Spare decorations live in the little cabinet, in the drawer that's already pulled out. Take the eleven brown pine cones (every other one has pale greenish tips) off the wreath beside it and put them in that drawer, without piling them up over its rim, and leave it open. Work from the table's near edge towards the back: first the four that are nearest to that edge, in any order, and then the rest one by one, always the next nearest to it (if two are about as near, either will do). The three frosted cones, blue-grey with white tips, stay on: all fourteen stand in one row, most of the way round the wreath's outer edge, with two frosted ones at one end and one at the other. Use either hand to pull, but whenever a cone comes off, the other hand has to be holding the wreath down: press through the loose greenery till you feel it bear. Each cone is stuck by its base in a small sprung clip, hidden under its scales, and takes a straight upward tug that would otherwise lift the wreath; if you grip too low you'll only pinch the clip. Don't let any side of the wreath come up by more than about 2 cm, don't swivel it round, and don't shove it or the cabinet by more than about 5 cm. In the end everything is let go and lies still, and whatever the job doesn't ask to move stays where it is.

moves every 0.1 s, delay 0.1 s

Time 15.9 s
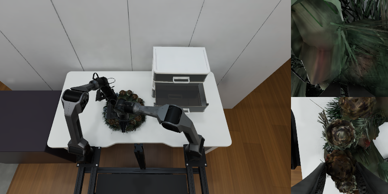C560 R470732338497600501497499600037 L454750376534592478489527596001

R500503499 L477546468489505509500
R500503500 L477546468489505509500
R500503500 L477546468489505509500
R500503500 L477546468489505509500
R500502500 L477546469489505509500
R500502500 L477546468489505509500
R500502500 L477546468489505509500
L477546469489505509500
L477546469489505509500
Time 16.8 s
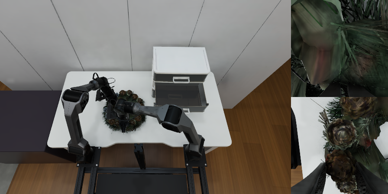C560 R470733338498600501497499600037 L454750376534592478489527596001

L477546468489505509500
L477546468489505509500
R500483500502500505490 L477546469489505509500
R499465500504500509490 L477546469489505509500
R500444501506500515490 L477546468489505509500
R499431502508500520490 L477546468489505509500
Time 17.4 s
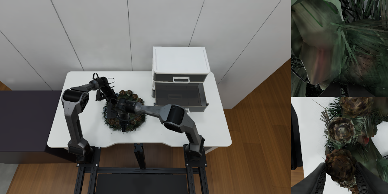C560 R471725338491600503497497600037 L454750376534592478489527596001

R504432506510501522490 L477546469489505509500
R509437509511501523490 L477546469489504509500
R520458517510502515490 L477546468489504509500
R529476524508503507490 L477546468489505509500
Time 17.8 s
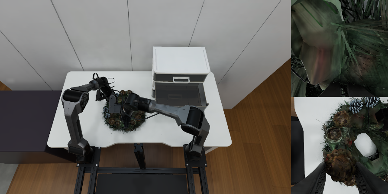C560 R473704338469594512499487599037 L454750376534592478489527596001

R534488528507504501490 L477546469489505509500
R537494530506503498490 L477546469489505509500
R538496530506503497490 L477546468489505509500
R539497529506503497490 L477546468489505509500
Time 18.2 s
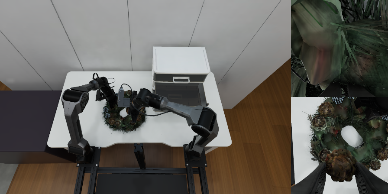C560 R484702347470594518503482598037 L454750376534592478489527596001

R540498528506503496490 L477546468489505509500
R540497528506503496490 L477546469489505509500
R540497528506503496490 L477546469489505509500
R541498528505503496490 L477546469489505509500
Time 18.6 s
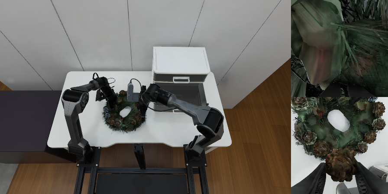C560 R496702355474594523505477597037 L454750376534592478489527596001

R541498528505503495490 L477546468489505509500
R541498527505503495490 L477546469489505509505
R541499526505503495490 L477546469489505509500
R542499526505504495490 L477546469489505509500
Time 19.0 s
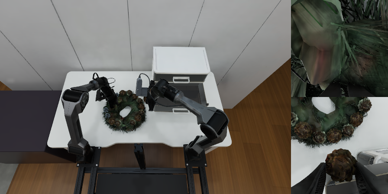C560 R508701364479594527507474596037 L454750376534592478489527596001

R542499526505503495490 L477546468489505509500
R539507524502503494490 L477546468489505509500
R537515523500502493490 L477546469489504509500
R534522522498502492490 L477546469489505509500
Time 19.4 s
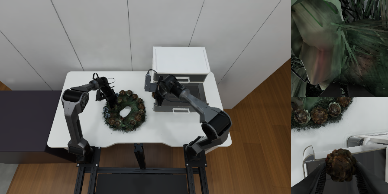C560 R520703371485594529509472595037 L454750376534592478489527596001

R523533515495501492490 L477546468489505509500
R512541508492501493490 L477546468489505509500
R506544504491500493490 L477546468489505509500
R504539503495500496490 L477546469489505509500
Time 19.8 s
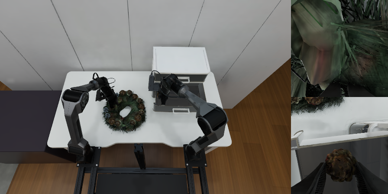C560 R525715374493598521508480598037 L454750376534592478489527596001

R503533503 L477546469489505509500
R502522503 L477546468489505509500
R502513504 L477546468489505509500
R503506504501501499514 L477546469489505509500
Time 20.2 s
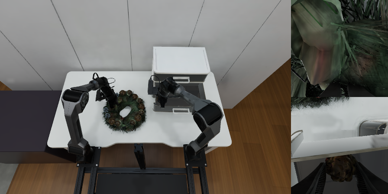C560 R525723374494598518507482598037 L454750376534592478489527596001

R503503504501501499512 L477546469489504509500
R503502503501501499510 L477546468489505509500
R503501503 L477546468489505509500
R503501503 L477546468489505509500
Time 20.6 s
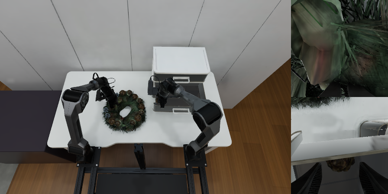C560 R526723374495598518507482598047 L454750376534592478489527596001

R502501503 L477546469489505509500
R502501502 L477546469489505509500
L477546468489505509500
R501477497504500503500 L477546468489505509500
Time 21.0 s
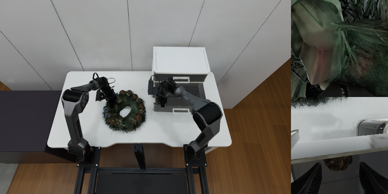C560 R526723375495598519507481598047 L454750376534592478489527596001

R500453494508500505500 L477546469489505509500
R485444485508502508500 L477546469489504509500
R469447476506503509500 L477546468489505509500
R459466473501503508500 L477546468489505509500
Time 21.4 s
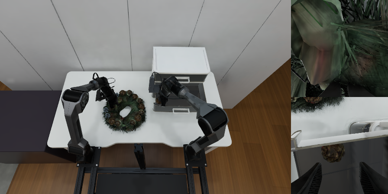C560 R522710372489596527511474596047 L454750376534592478489527596001

R458482474498504507500 L477546468489505509500
R461491476496504506500 L477546468489505509500
R461496477495504506500 L477546468489505509500
R460497477495504506500 L477546469489505509500
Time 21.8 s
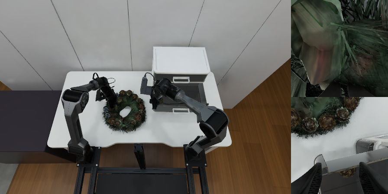C560 R509706364484595526516476596047 L454750376534592478489527596001

R459497476495504506500 L477546468489505509500
R459497475495504506500 L477546468489505509500
R459497475495503506500 L477546469489505509500
R459497475495503506500 L477546469489504509500
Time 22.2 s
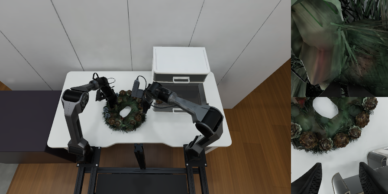C560 R497706358479595524522481596047 L454750376534592478489527596001

R459497475494504506500 L477546469489504509500
R458497475494504507500 L477546469489505509500
R459497475494504507500 L477546469489505509500
R458497475494503507500 L477546468489505509500
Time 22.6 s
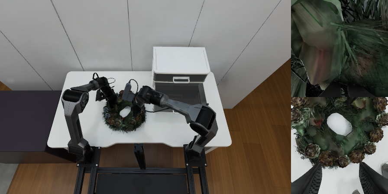C560 R484707351475595520527487595047 L454750376534592478489527596001

R457496475495503507500 L477546468489505509500
R457495475495503507500 L477546469489505509500
R461506477494503504500 L477546469489505509500
R466517480493503500500 L477546468489505509500
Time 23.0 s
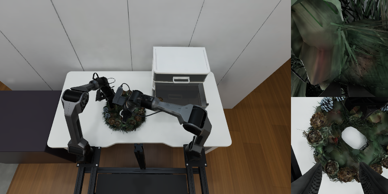C560 R471708344471594517531493595047 L454750376534592478489527596001

R471524482493503498500 L477546469489505509500
R480517486495502498500 L477546468489505509500
R486514488495501497500 L477546468489505509500
R489512490495500496500 L477546469489505509500
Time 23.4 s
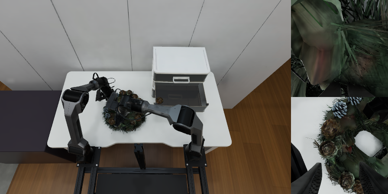C560 R464716341475596513533496594047 L454750376534592478489527596001

R491513491495500495500 L477546469489505509500
R494512490495500495500 L477546468489505509500
R495509490496500496500 L477546469489505509500
R495506491497500497500 L477546469489505509500
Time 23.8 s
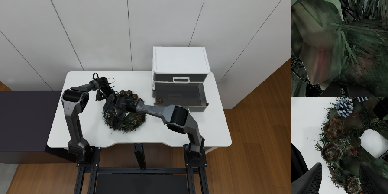C560 R462721340481598509534498594047 L454750376534592478489527596001

R495505492497500497500 L477546468489505509500
R495504492497500497500 L477546468489505509500
R496504492497499497500 L477546469489505509500
R496503492497499497500 L477546469489504509500
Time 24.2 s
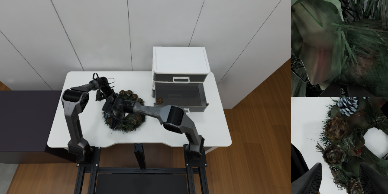C560 R461724339484598508535498594047 L454750376534592478489527596001

R497501492497499499500 L477546468489504509500
R498498493 L477546468489505509500
R498496493 L477546469489505509500
R499496494 L477546468489505509500
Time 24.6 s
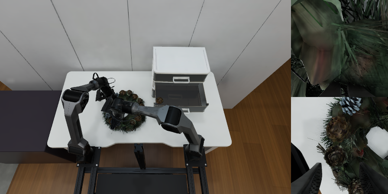C560 R461725339486599506535499594047 L454750376534592478489527596001

R499496494 L477546468489505509500
R499496494 L477546469489505509500
R499496495 L477546469489505509500
R499496496 L477546468489505509500
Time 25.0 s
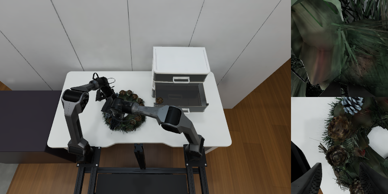C560 R461725338486599505535500594047 L454750376534592478489527596001

R499497498 L477546469489505509500
R499497499 L477546469489505509500
R500498500 L477546469489505509500
L477546468489505509500
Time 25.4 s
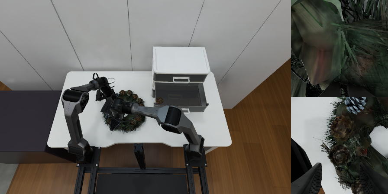C560 R461725337486599505534501594047 L454750376534592478489527596001

L477546469489505509500
L477546469489505509500
L477546469489505509500
L477546468489505509500
R498514501500500498500 L477546468489505509500
R496526502499500497500 L477546469489505509500
R495528502499500497500 L477546469489505509500
